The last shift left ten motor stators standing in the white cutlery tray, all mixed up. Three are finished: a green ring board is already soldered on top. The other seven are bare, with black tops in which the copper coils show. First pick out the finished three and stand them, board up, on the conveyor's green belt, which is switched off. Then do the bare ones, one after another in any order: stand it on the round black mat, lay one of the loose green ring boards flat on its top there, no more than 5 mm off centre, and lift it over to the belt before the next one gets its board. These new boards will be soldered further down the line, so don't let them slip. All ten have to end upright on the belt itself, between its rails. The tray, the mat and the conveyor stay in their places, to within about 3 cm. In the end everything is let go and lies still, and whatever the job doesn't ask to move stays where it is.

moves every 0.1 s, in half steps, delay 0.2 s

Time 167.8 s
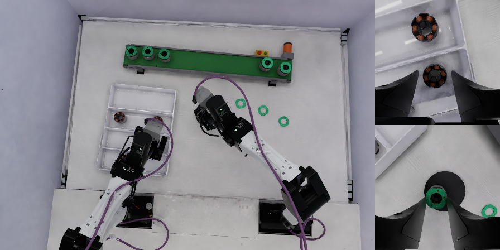C581 R516751304458577548575500566039 L468757281524577559593500463066

hold
R498520504
R496540506
R496552506
R496556506
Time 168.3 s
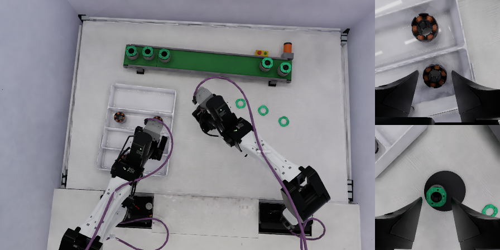C581 R516753304458577548575500566056 L468757281524577559593500463066

R496534506
R493510509
R493496510
R495494508
R496496504
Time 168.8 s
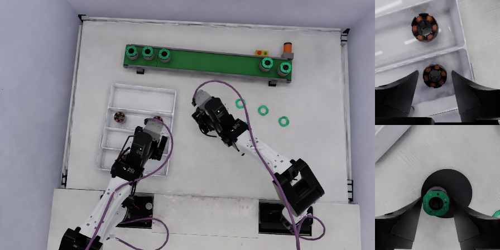C581 R516760304458578547575500566056 L468757281524577559593500463066

R496496504
R498498502500500502460 L500500500500500500490
R498500502500500500460 L500500500500502500490
R498498502500500500460 L500500500500500500460
R498498502500500500460 L500500500500500500460
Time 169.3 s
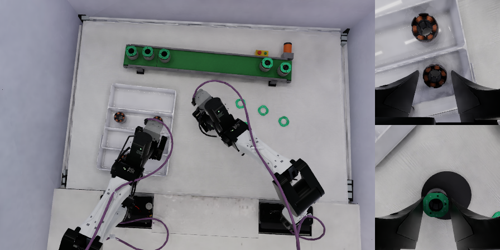C581 R516760305458577548575500566043 L468757281524577559593500463057

R498476500500498500460 L500500500500500500460
R498456500500498500460 L498500500500500500460
R498428500 L498476500500500500460
R498402502 L500454500500500500460
R496378506 L500428498
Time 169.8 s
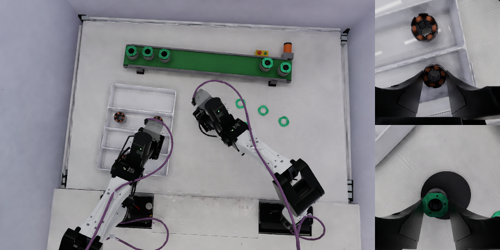C581 R517760304459578547575500566043 L468757281524577559593499463043

R493356509506500506490 L502402504
R495350508509500507490 L505388510
R496352506509500507490 L505390508
R500386500506500506490 L500426500
R504418498506500504490 L498454496
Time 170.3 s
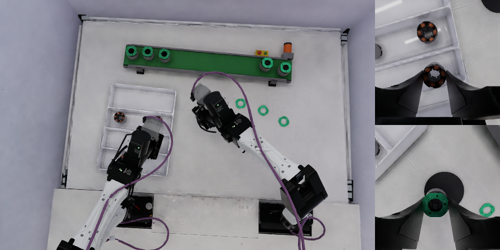C581 R516745305459579546575500566043 L468745282524577559593499463043

R506442496504500504490 L498474496
R504448498504500504490 L500476502
R500446500507500508490 L505470508
R498444504509500507490 L505468512508502497490
R496444506510500507490 L507470512508502497490
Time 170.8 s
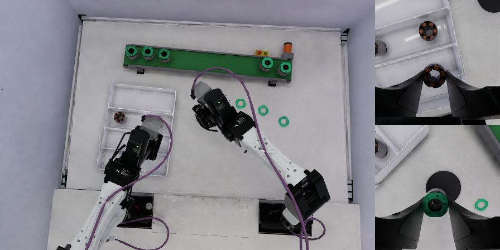C581 R516742304461580544575500566043 L467743280523579556593499463043

R495450508509500507490 L505476512508500497490
R495470508506500506490 L502486506
R498494504 L500496502
R502514500
R502518498
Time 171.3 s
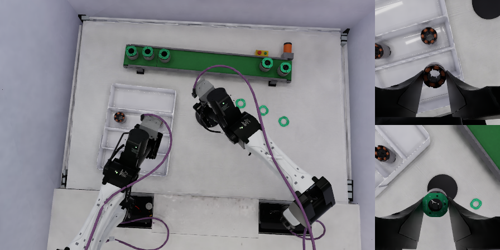C581 R516733305457576549575500566043 L468739281524577559593499463043

R502518498
R502518498
R502518498
R502516498
R502516498
R502516498
R502516498
R521516513498508498490
R540516529498518500490
R557512546500528502490
R572506561502538504490
R575500567504540504490
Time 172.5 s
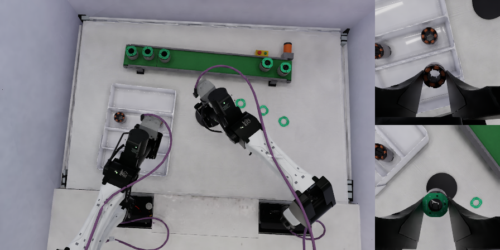C581 R519735307460577549578501563043 L468739281524577559593499463043

R575498567506542504490
R573498567506542504490
R573500567506542504490
R575500569506542502490
R575498571508542501490
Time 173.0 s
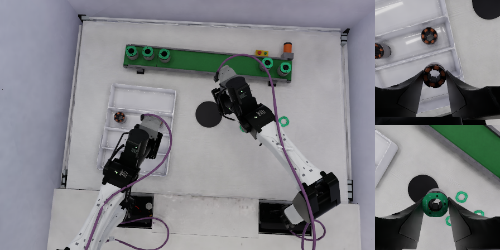C581 R533736318471576558590502542043 L468739281524577559593499463043

R575490573510544501490
R573480577512544503490
R571470582514544503490
R572464586516544503490
R572466588516544503490
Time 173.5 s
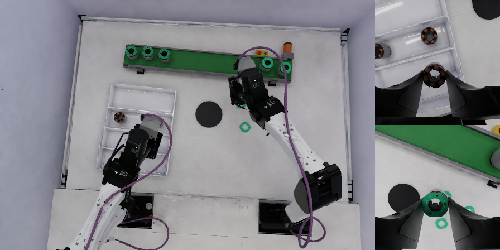C581 R547740326485577561598502522043 L468739281524577559593499463043

R570470586514542503490
R560474590514540501490
R552476595512536499490
R528480596508526497490
R512484591504518498490
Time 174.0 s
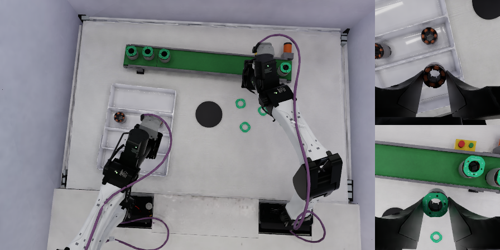C581 R559739341499574567600504498043 L468739281524577559593499463043

R504486564502512498490
R505504540498508496490
R507516522494506494490
R507516522494506494490
R507508520498506494490
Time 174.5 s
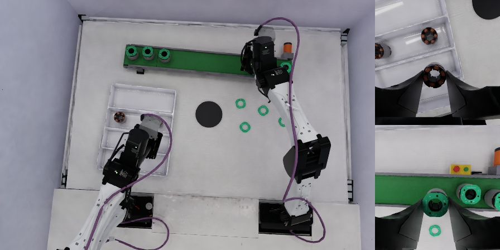C581 R559740355503573568600504491043 L468739281524577559593499463043

R511506511498506494490
R512500505500506494490
R510496507500506496490
R511496509502506496490
R511494509502506496490
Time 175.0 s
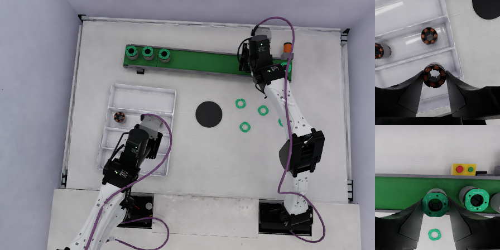C581 R559746356504576564600502491043 L468739281524577559593499463043

R511496509502506496490
R511498509502506496490
R511498509502504496490
R511494509502504496490
R511488509504504496490
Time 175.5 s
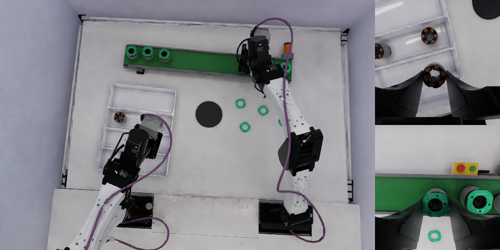C581 R559749356505577563600502491043 L468739281524577559593499463043

R511486509504504496490
R511486509504504496490
R511486509504504496490
R509486509504504496490
R509488507
R506492504
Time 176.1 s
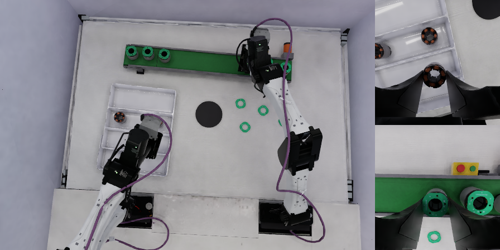C581 R559749357506577563599501490043 L468739281524577559593499463043

R504498500
hold
hold
hold
hold
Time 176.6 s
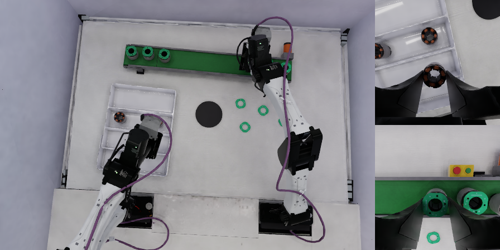C581 R560748357508577564599500488043 L468739281524577559593499463043

R498506500
R498512500498500500490
R498512500
R498518500496500500490
R500520498
R500514498
R500508498
R500504498
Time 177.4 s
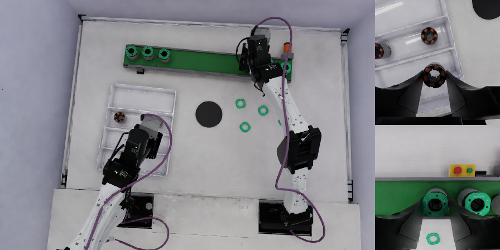C581 R560749357508577563599499488043 L468739281524577559593499463043

R498504498
R498504498
R500504498
R500504498
R500504498
R500504498
R500504498
R500504498
R500504498
R500504498
R500504498
R498504498
R498504498
R498504498500500500514
R500502500500500500514
R498494500500500500514
R498486500502500500500
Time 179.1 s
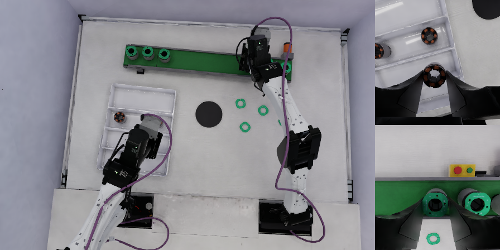C581 R560749357508577563599499488049 L468739281524577559593499463043

R498464500504500502500
R498442498
R498416496506498502500
R498392496508498501500
R497392478506498502500
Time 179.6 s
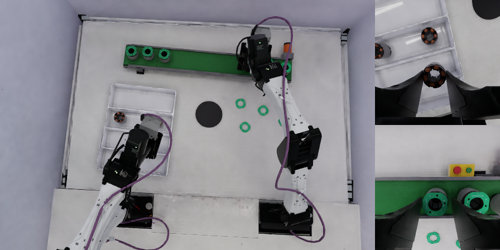C581 R560746358508577563599500488056 L468739281524577559593499463043

R497390460
R498404434 L519500511
R497410416506498502500 L539500521502502498490
R510436405506492502516 L562498534504504496490
R516458411508486501516 L575494541506502494490
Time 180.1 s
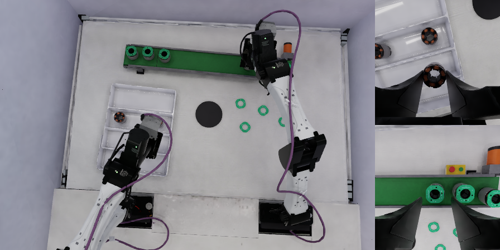C581 R561735352508577563599500487056 L469739282524578558593500462043

R521478428510478501512 L579490547507500491490
R530494442510472501500 L579488549509498491490
R537500448510468501500 L579488549509496491490
R545500451512468501500 L577488547509496491490
R543496451514466501500 L577486549509496491490
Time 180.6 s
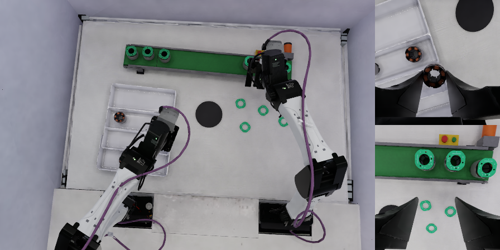C581 R567737335503579561600500495072 L484740289528577558591499458043

R537494449514464501500 L577488549509496491490
R533494450514462501500 L577488547509496491490
R533498448512462501500 L579488545509496491490
R535504446512460499500 L579488545507498491490
R534506444510460499500 L579488545507498491490
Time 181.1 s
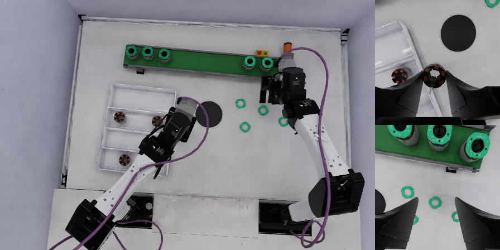C581 R579742323495579561600501508072 L499740298531574560590498456043

R534510442510460499500 L577488545507498491490
R534510442510460499500 L577490543507498491490
R532516442510460499500 L577494541506498494490
R530520442510460499500 L577496541506498494490
R525530446510460499500 L564520534502498498490
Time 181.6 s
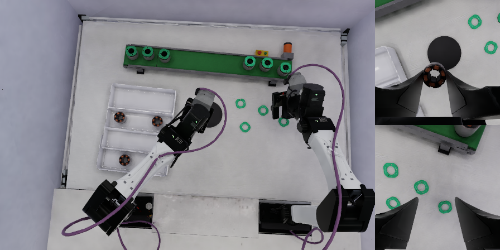C581 R589747312486580559598501521072 L513740305534571562589497455043

R521536451510462499500 L550540525498498502490
R508524467510468501500 L529538514496496504490
R497520480510472501500 L512542505494496506490
R490514493512476501500 L504536500494496504490
R488520493510480501500 L500532498494496504490
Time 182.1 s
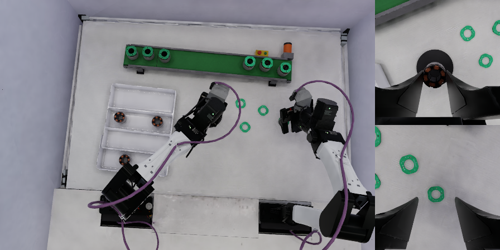C581 R597755302479580556594501534072 L523747311534572560589497454043

R485528491508484501500 L500532498494496504490
R488530493506488502500 L500528498496496504490
R488532493504490502500 L502520498496496504490
R488532493502490502500 L502514500
R488526493502490502500 L502508500
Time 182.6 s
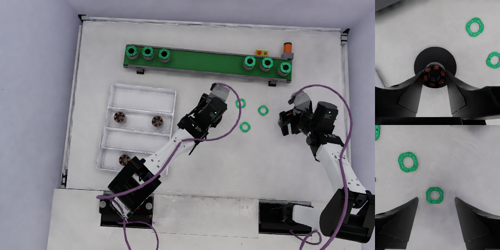C581 R597758302477578558592499538072 L523753311531576557589499454043

R488524493502490502500 L500510498
R487524491502490504500 L500512496498498502490
R487528489500490504500 L500516496
R487526489500490504500 L500516496
R485520489500490502500 L500512496
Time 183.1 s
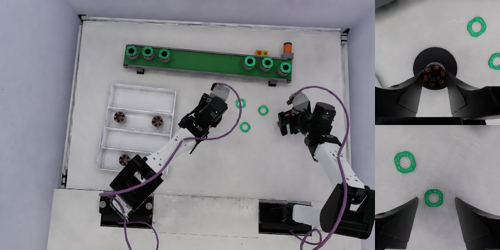C581 R597761303477577559592499538072 L523755311530576557589499454043

R485514489500490502500 L500506496
R485512489500490502500 L500504496
R485512487500490502500 L498504496
R485512487500490502500 L500504494
R487512487498492502500 L498504494
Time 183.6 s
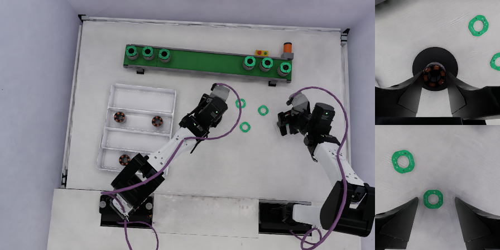C581 R597762303476577559592499539072 L523756311530577557589499454043

R491506493500494502500 L498504494
R494502498 L496504496
R496502498 L496504496
L496504498
L496504496
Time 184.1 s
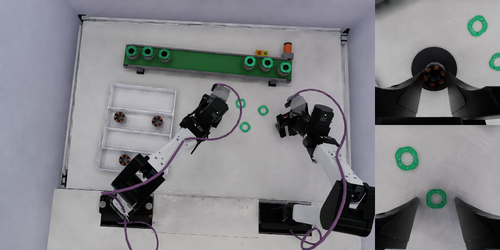C581 R596763301473577558591499542072 L524756311530576557589499455043

L496504496
L496504496
L496504496
L496504496
L496504496
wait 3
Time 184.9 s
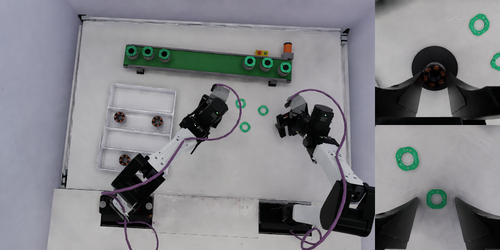C581 R596763301473577558591499542072 L523757310529577557589499455043

hold
L498510500496500504490
L498524498494500506490
L498524498494500504490
L498520498494500504490
L500512500
L498512498
L500510500496500502514
L500508500498500502514
L500502500498500502514
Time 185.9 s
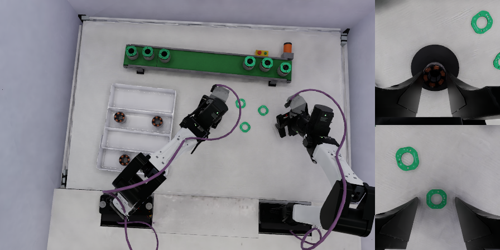C581 R596763301473577558591499542072 L523758310528578556589500455043

L502494502500500500500
L495476490
L488456477
R500502498498500500460 L482432465
R500502500498500500460 L477410455
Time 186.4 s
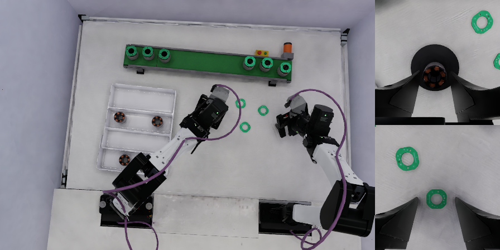C581 R596763301473577558591499542072 L523758310528578556589500455055

R502502500498502500460 L477398459
R502502500498502500462 L478402465
R502500500498502500462 L464418468492496507500
R502500500498502500462 L454420469492494507500
R502478500 L435432462492490505511
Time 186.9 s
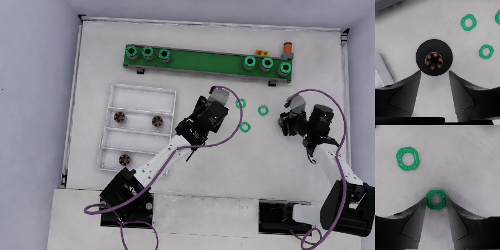C581 R596763301473577558591500542039 L521743305530576557589499455055

R502456500 L419442457494488504511
R498428500 L409460454494486504508
R494400504 L395488451490484507500
R481380515510498499490 L389508451487482509500
R470368526514496499490 L391512451487480509500
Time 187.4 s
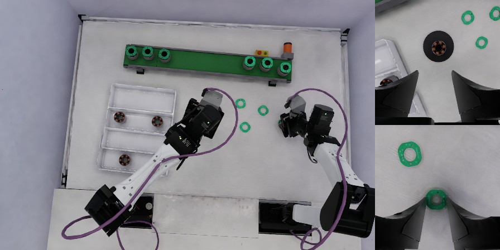C581 R595761298473581553591503542039 L511731298528577557591499458066

R451384523514494499490 L395510451488482507500
R437402516510494499490 L397506451488482507500
R427424513510494501490 L395506451488482507500
R421434515512494501490 L397506451488484507500
R419440521514496501490 L398512449486484507500
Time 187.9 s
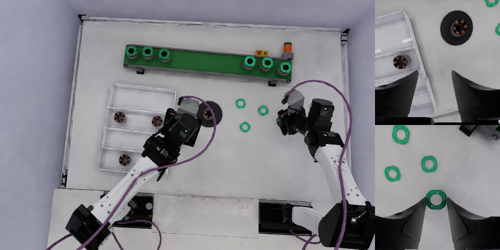C581 R587748299471580552589502546039 L495732291521580557594499467066

R417442525518496501490 L398514445486486507500
R416442532520498503490 L402514444484486505500
R416444534520498505490 L404516440484488505500
R414444540522498505490 L404516440482490505500
R411444544522498507490 L406518438482492507500
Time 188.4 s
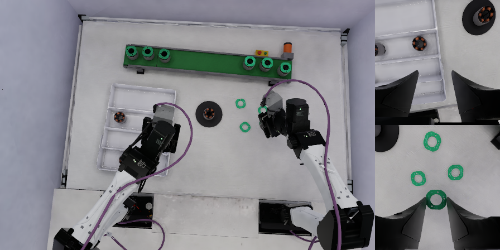C581 R570747296468583546585503553039 L478731284514581557598499478066

R407450546522496507490 L406518436480492507500
R407456544520498507490 L409520434480494507500
R405456544520498507490 L409522434480494505500
R403454544521498509490 L411524432480496505500
R401452547521496511490 L415534433480496505500
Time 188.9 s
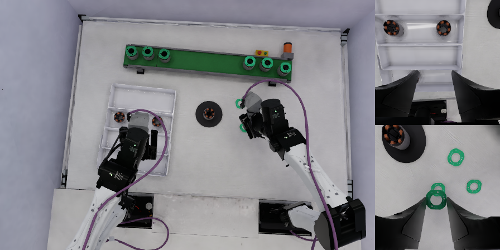C581 R554746295466583545581502558039 L460730277507582556599499490066

R403452546521496511490 L424542435480500503500
R427452545519500511490 L450540447480504503500
R433456542519500511490 L467546454482508501500
R438456540519500511490 L482548463484510499500
R438458540519500511490 L482552467486508499500
